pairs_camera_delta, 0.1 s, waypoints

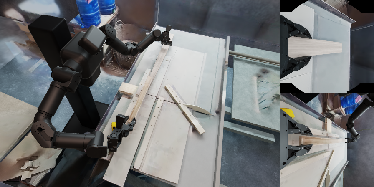R -55 163 1121, 30 -36 88, 94 26 -21, 36. L 269 -498 1771, 21 -2 98, 94 26 -20, 66. Camera 1112, 0 -62 -79

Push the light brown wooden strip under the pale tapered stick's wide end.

R: position x=-3 y=-31 z=+29 rotation rx=+0.0 ry=-1.6 rz=-1.4 grip=-36 | L: position x=-1 y=-2 z=-3 rotation rx=+1.1 ry=+0.2 rz=-0.2 grip=-40
